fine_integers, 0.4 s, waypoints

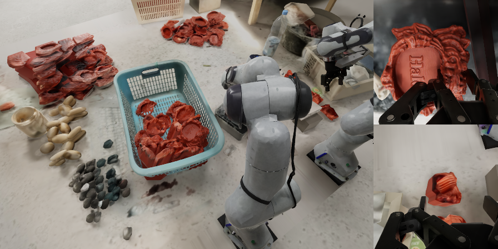R 242 -544 186, -58 -3 -81, 14 98 -13, 87. L 457 -57 111, 0 0 -100, -27 96 0, 40. Camera -19 605 1035, 48 -30 -82, -53 -85 0
24180,-54382,18552,-2234,-25170,1067,8742,45691,-5658,11070,-4230,31090,-28,3991

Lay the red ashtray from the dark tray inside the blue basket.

25072,-53644,19821,-1913,-25122,676,8802,45636,-5527,11097,-4395,31143,-1,48
